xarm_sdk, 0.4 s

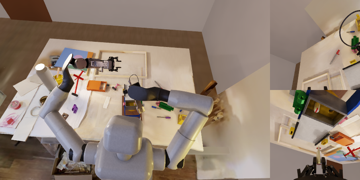R 423 20 260, 57 21 -80, -49 86 -12, 12. L 530 93 382, 45 -77 -44, -72 -3 -69, 32. Camera -195 -36 1152, 57 1 -82, 6 -100 3
right.set_servo_cartesian([423.2, 20.2, 260.3, -171.2, 36.0, -145.3])
right.set_gripper_position(139)
left.set_servo_cartesian([529.5, 93.2, 382.4, -122.8, -34.8, -129.3])
left.set_gripper_position(381)

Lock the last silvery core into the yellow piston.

right.set_servo_cartesian([399.6, 17.3, 234.5, -176.9, 29.3, -161.7])
right.set_gripper_position(0)
left.set_servo_cartesian([529.8, 93.2, 382.4, -122.8, -34.7, -129.4])
left.set_gripper_position(382)
